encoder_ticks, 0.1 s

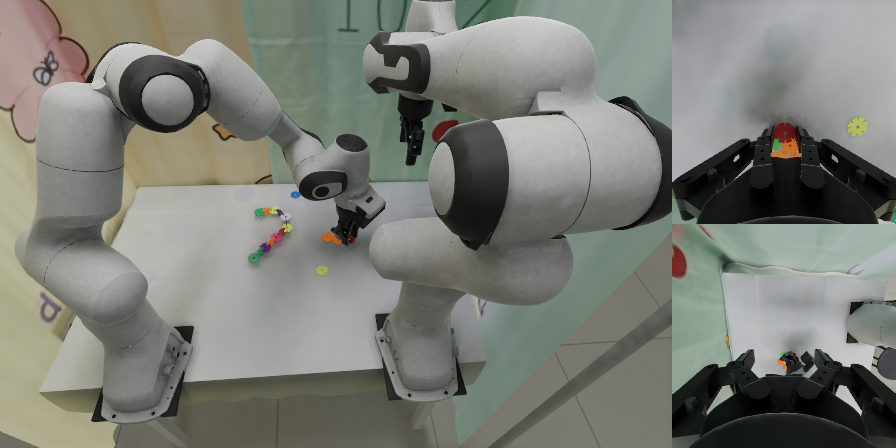R joints 0 -41 -1 -154 0 112 46, 328 -315 308, 0 1 -100, -100 3 0, 85. L joints -36 29 -22 -123 23 150 15, 296 -181 42, 3 -2 -100, -71 71 -3, 30. Camera -404 -96 863, 67 -4 -74, -7 -100 0
2044,1577,2039,301,2046,3324,2571,85,1635,2377,1800,651,2306,3752,2218,30

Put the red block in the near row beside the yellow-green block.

2044,1577,2039,301,2046,3324,2571,85,1649,2363,1785,643,2286,3733,2239,17
